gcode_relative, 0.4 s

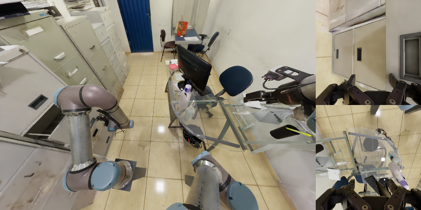R 370 -369 433, 48 -2 -88, 3 100 -1, 87. L 392 735 -84, -7 82 -57, -4 57 82, 87. Camera 57 26 771, 58 12 -80, 13 -99 -5

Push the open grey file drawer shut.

T1 G91 G1 X0.0 Y0.0 Z0.0 A0.0 B0.0 C0.0 S87.6
T2 G91 G1 X-0.6 Y14.3 Z0.0
